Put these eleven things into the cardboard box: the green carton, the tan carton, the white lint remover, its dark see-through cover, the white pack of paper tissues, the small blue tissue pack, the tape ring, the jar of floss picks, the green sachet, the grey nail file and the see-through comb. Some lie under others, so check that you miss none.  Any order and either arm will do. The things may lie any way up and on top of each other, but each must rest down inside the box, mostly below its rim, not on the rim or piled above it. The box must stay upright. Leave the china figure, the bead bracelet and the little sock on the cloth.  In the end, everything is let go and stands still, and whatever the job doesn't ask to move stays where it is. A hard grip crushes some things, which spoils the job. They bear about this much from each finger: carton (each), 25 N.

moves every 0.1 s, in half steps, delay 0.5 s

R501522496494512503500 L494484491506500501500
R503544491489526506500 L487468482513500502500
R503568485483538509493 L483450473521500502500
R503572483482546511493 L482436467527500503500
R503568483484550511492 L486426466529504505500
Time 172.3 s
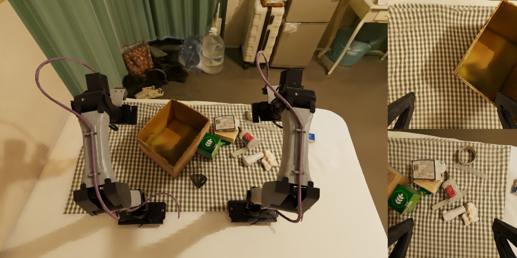C557 R566656367499588547600500502090 L430655364500588547600500499090

R505564483486552511495 L488424470529506505500
R505566483485554509494 L487426472529506505500
R505568483483554509500 L489430472529506503500
R505570485483554509494 L491430471529508503500
R505576485484554511495 L493428471529510505500
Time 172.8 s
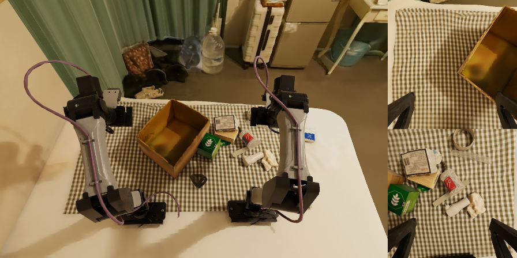C557 R567669365502593536598505482081 L426649360497584555600502502090

R505582483484552513493 L495428472531510505500
R505586483486550515500 L497428472532512506500
R505586483489550516494 L499428472532512506500
R503586485489550518500 L501426473532514506500
R499558492495536515500 L511444484523514504500
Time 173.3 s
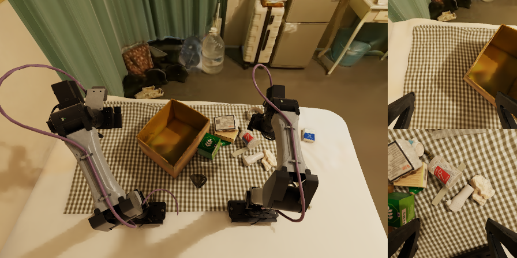C557 R568685361505597523586508449071 L419637353494573568600503506090

R497552494495534515495 L522464496517516503500
R497546494497530515495 L523482506510516500500
R496554487493530516500 L517486505506512501500
R494540487492522512500 L513488504506508501500
R494534489494518509495 L511488504506508501500
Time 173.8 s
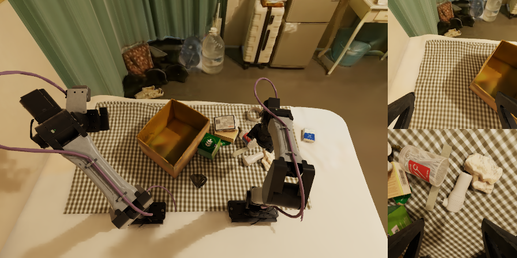C557 R569700356502599514569509428065 L415627347490562578599506509090

R494528491496516509495 L509488503506506501500
R496532487494516509500 L507490503504504501500
R495532485492516510500 L502492500
R495528485491514508500 L500496500
R493526485493512507500
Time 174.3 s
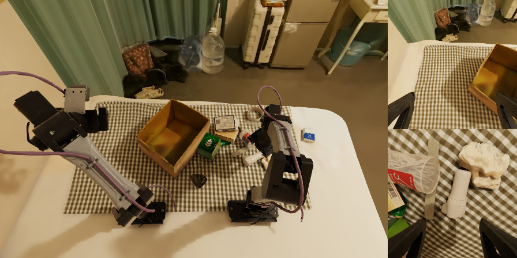C557 R569708356499599513557512419058 L417626347495561579600505503090

R493526485493512507500
R493524485491510508500
R495518485493508507500
R495514485493506505500
R493510485493504505500
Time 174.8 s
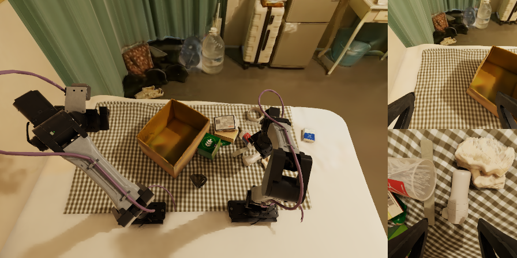C557 R570712356497599513550513414056 L418625347496559581600505501090

R493508485493502505500
R493508485492502503500
R493508485492502503500
R493508485492500503500
R495506485494500503500
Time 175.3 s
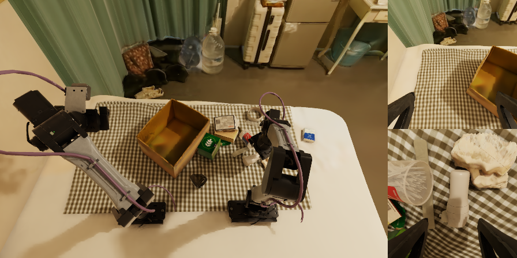C557 R570714356496599513546514412056 L418625347496559581600505501090

R496504489
R496502491
R499498496
hold
hold
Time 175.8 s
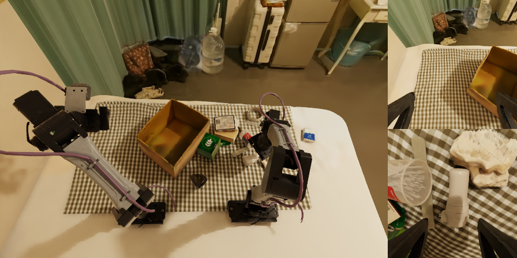C557 R569715355495599512545513412056 L418625347496559581600505501090

hold
hold
hold
R500518502
R499538504
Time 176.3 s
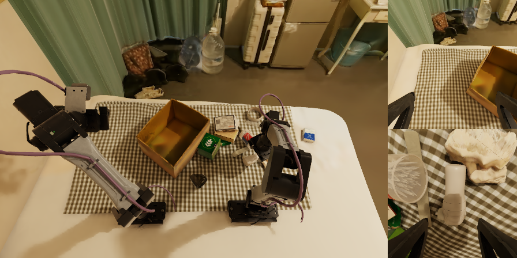C557 R569716353494599510545512411056 L418625347496559581600505501090

R497554507
R499554514
R500546522
R502528524508500499500
R500524522508500497500
R500524520506500499500
R499526516
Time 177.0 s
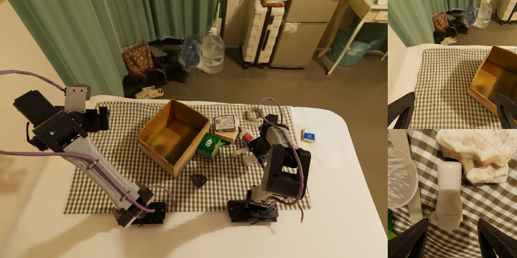C557 R568722351493600507545509411056 L418625347496559581600505502090

R499526514
R498524513
R498522513
R496522511
R496516511
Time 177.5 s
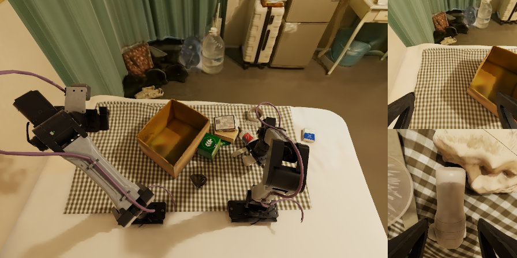C557 R569727353493599509544511411056 L418625347496559581600505502090

R496512511
R498508511502500498495
R497506509502498498495
R497506507502498500493
R497504507502498500493
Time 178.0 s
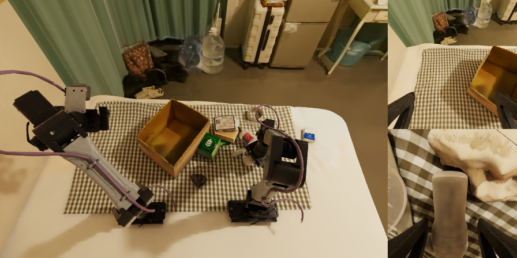C557 R569731354494599509544511411056 L418625347496559581600505502090

R497504505502500500493
R498504502500500500493
R500502500500500500493
R500502500500500500493
R500500502500500500493
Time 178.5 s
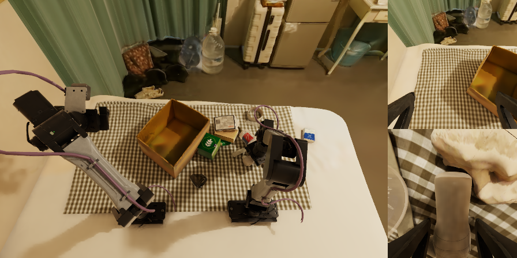C557 R568731355494599510544512411046 L418625347496559581600505502090

R500500502500500500495
R500500502500500500495
R500500502500500500506
hold
hold
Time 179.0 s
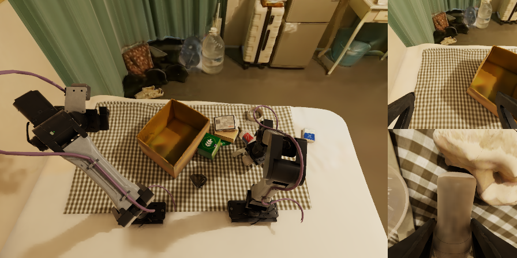C557 R568732355494599510545512411039 L418625347496559581600505502090

hold
R500486502
R500470502
R500438502
R501406504
R499368504
R496346499
R478358492498492498500
R463380486493484497500
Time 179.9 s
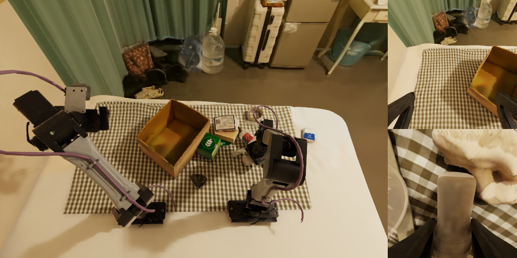C557 R568730354493599508545510411039 L418625347496559581600505502090

R449416485491470494500
R447434489492462489500
R447446499495456485500
R447452510497452482500
R446456518498450480500
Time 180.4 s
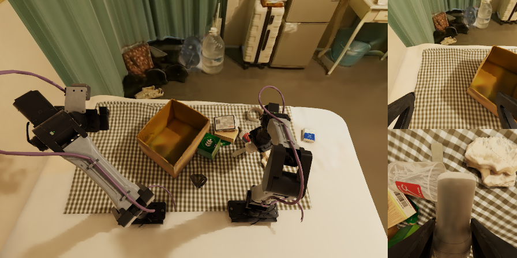C557 R566706361494599515548516414039 L418625347496559581600505502090

R447456522500448480500
R449454523500448480500
R450454525502448479500
R452454525502448479500
R451456523502446477500
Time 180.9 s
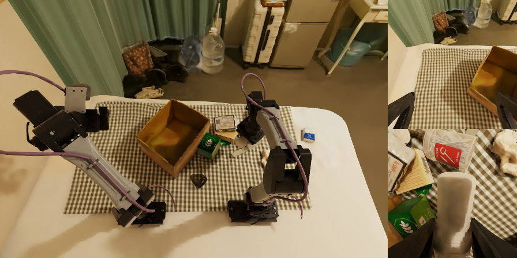C557 R550696365496599511574510433039 L418625347496559581600505502090

R451456523502446477500
R451456523502446477500
R453458523502446479500
R456460524502446479500
R458464524504446477500
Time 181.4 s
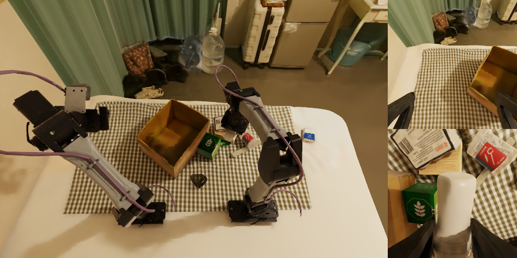C557 R537690372501599512591504459039 L418625347496559581600505502090

R456466524504444477500
R450468525508446476500
R446468530510446476500
R445472532514446475500
R445476534514446475500
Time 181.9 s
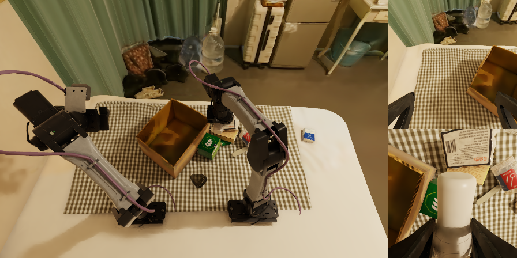C557 R522684379505599514600496492039 L418625347496559581600505502090

R449480534516448475500
R449482536516448475500
R455486534518448474500
R459488534520446476500
R464500535514450475500
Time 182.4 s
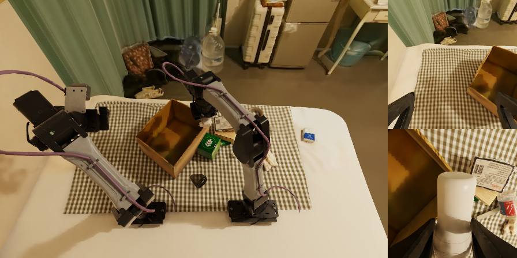C557 R506681386509597522596486525039 L418625347496559581600505502090

R460508538508452474500
R472532536497458470500
R489554520486462466500
R511568506486470468500
R520568500489474474500
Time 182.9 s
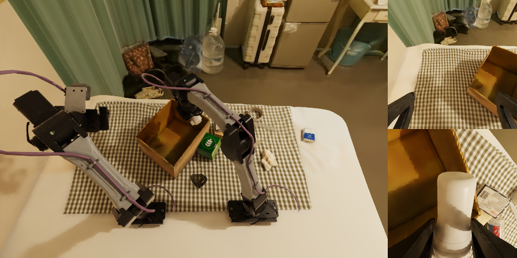C557 R494682390512594531580473553039 L418625347496559581600505502090

R523568502497480482500
R516564511504484491500
R512558520509486496500
R509544527514488501500
R504532532517490505500
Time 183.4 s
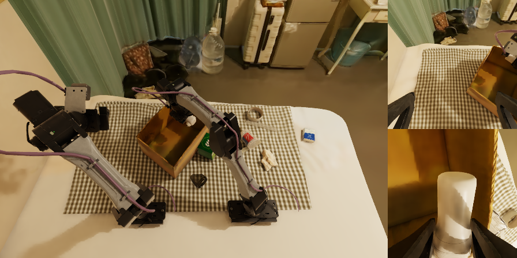C557 R489699394521595525561468572039 L418625347496559581600505502090

R501522530517492505500
R501510530517496505500
R501492528517496505500
R504492524515498503500
R506492521513498502500
